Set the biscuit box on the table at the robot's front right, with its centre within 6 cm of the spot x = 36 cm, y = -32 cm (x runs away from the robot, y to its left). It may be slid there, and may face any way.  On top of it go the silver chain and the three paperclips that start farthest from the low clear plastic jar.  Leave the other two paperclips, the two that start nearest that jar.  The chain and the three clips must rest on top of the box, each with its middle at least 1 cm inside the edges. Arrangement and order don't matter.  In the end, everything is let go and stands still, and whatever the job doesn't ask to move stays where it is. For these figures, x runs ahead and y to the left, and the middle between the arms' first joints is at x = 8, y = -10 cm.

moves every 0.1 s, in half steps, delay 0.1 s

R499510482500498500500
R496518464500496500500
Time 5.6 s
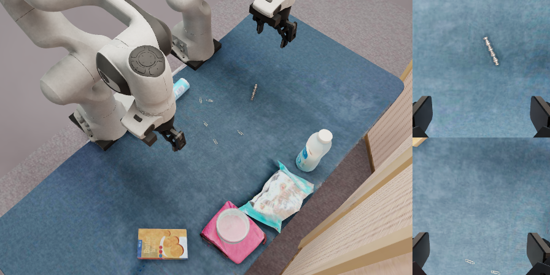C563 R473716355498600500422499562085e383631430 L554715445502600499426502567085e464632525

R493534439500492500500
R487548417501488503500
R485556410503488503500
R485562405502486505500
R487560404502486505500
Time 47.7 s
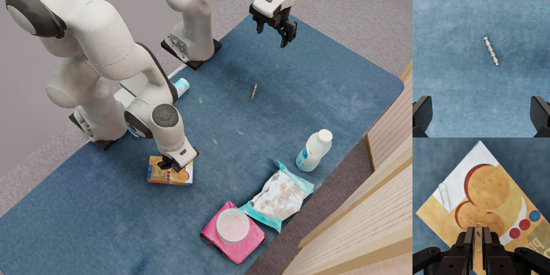C563 R475783365500600500428500431007e426625396 L554715445502600499426502567085e464632525

hold
hold
hold
hold
R498500499500500500514
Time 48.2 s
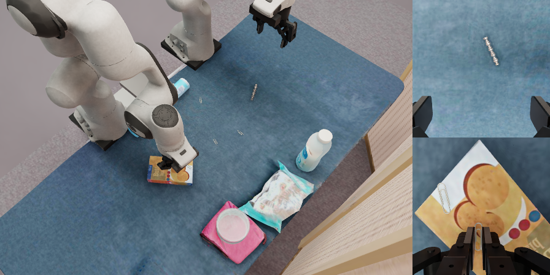C563 R475783365500600500428500431007e427625396 L554715445502600499426502567085e464632525

R498500499500500500514
R498496499500500500514
R499494497500500500505
R502468501
R505440504
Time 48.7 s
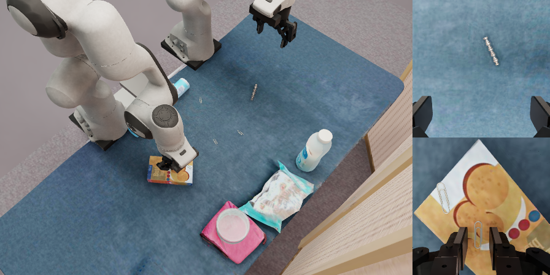C563 R475783365500600500428500431021e425625397 L554715445502600499426502567085e464632525

R521430528500508500508
R537426552498516499508
R547434571498520499508
R548452589498520499500
R545470596498522499500
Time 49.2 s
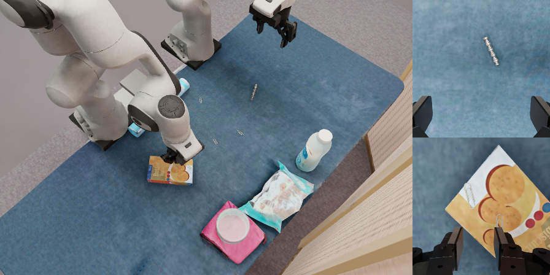C563 R481775371500600500423500436029e418623402 L554715445502600499426502567085e464632525

R543482602500524500500
R530488579499520502500
R526488580499520502500
R524490583501520503500
R523490596501524503500
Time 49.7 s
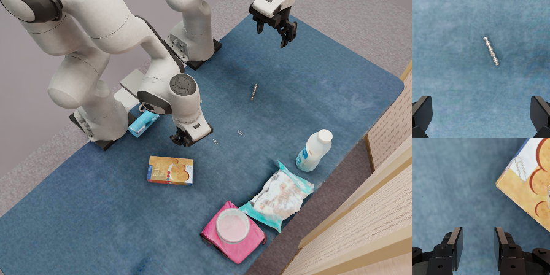C563 R488773385501600500417501445029e418623406 L554715445502600499426502567085e464632525

R519492581501518503500
R513492585499520502500
R507494587499522502500
R507494598501524503500
R503494581501520503500
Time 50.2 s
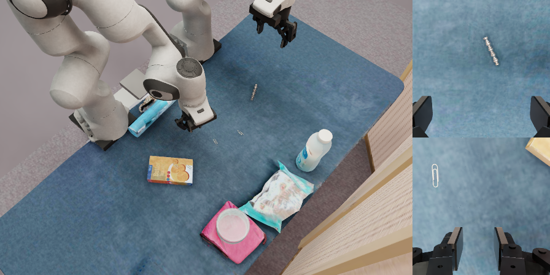C563 R492773400501600500411501454029e418623409 L554715445502600499426502567085e464632525

R498496584499520502500
R492496588498522504500
R488498599498526504500
R488498582499520502500
R494502582499520502500
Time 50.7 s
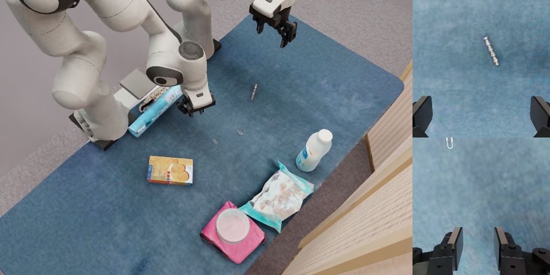C563 R491773416501600500407501464029e418623412 L554715445502600499426502567085e464632525

R500508584501522503500
R505512588501524503500
R505514578501520503500
R509522568501518503500
R510526556499516502500
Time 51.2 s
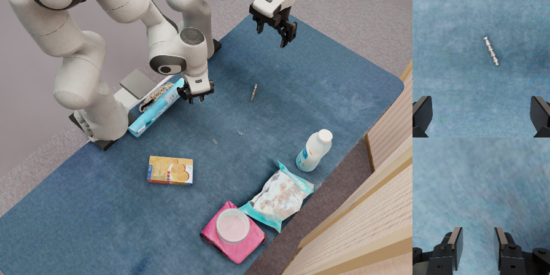C563 R492775429501600501403501474029e422624414 L554715445502600499426502567085e464632525

R508528549499514502500
R509526542497510501500
R507522535497508501500
R506516528497508501500
R505514524498506499500
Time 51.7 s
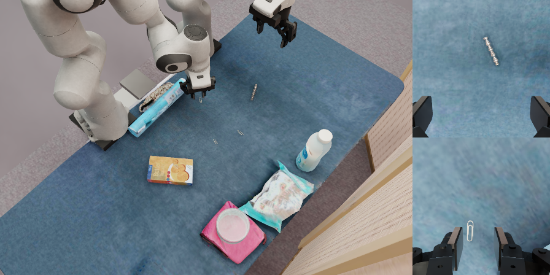C563 R494779435500600501402500479029e430625414 L554715445502600499426502567085e464632525

R506510522498506499500
R504510521498506499500
R504510523497506501500
R502508520
R500504515
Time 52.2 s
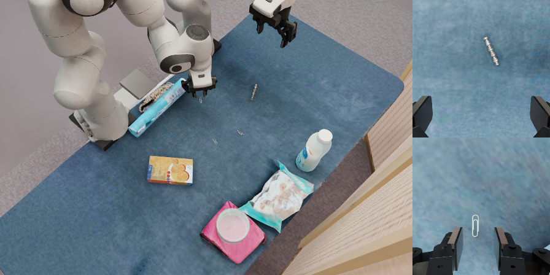C563 R495781438499600501402500481029e434627413 L554715445502600499426502567085e464632525

R499502513
R498498510
R499498508
R497496507
R497498507
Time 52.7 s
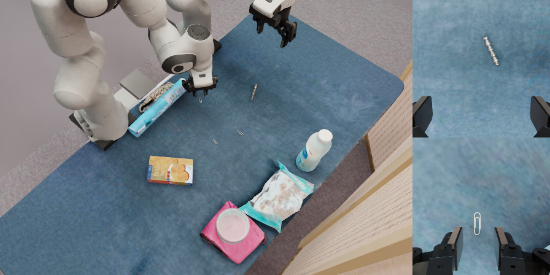C563 R495782439499600501402499481029e435627413 L554715445502600499426502567085e464632525

R498498506
hold
hold
R500498496
R500498496
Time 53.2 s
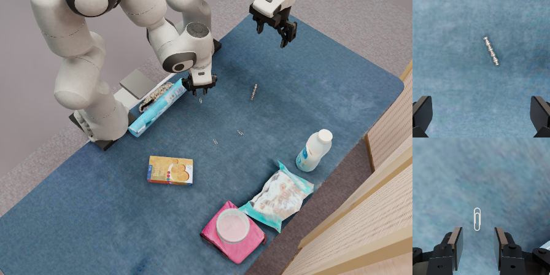C563 R495782440500600500402500483029e435627414 L554715445502600499426502567085e464632525

R500498496
R500498496
R500498496
R500498496
R500498496
R502514494
R504528495
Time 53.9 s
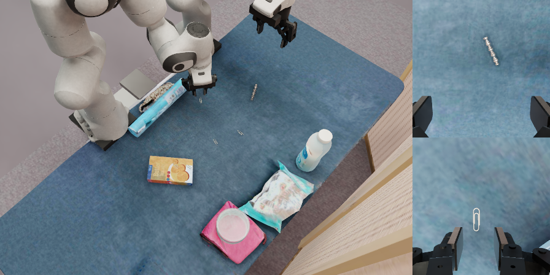C563 R494782440499600500402499482029e436627413 L554715445502600499426502567085e464632525

R504538495501502498500
R504546502
R503542508
R504538512
R505534515
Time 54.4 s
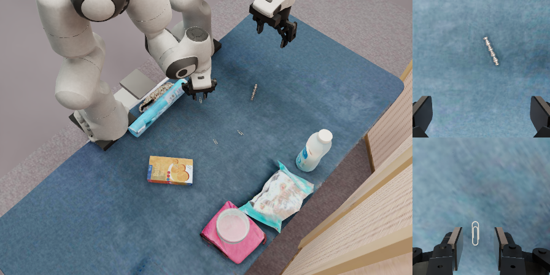C563 R494786437500600498401500483029e441629412 L554715445502600499426502567085e464632525

R505530513
R504526512
R504524512
R504520512
R504518512
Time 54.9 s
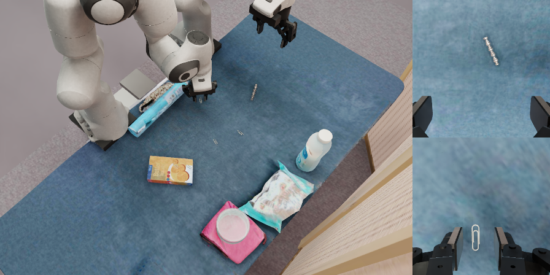C563 R495789438500600499401499483029e445631412 L554715445502600499426502567085e464632525

R504516510
R503516510
R503516510
R503516510
R502516512
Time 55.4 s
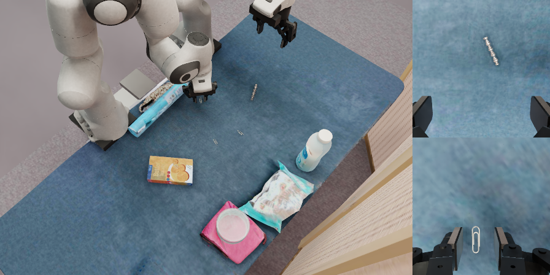C563 R495790438500600499401499483029e446631413 L554715445502600499426502567085e464632525

R504514512
R504512512
R504510512
R503510510
R501510509
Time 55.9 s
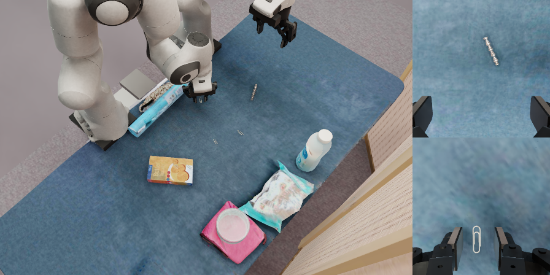C563 R495791438500600499401500483029e447632413 L554715445502600499426502567085e464632525

R500508504
R501506503
R500500500
hold
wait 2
R500500500500500500471
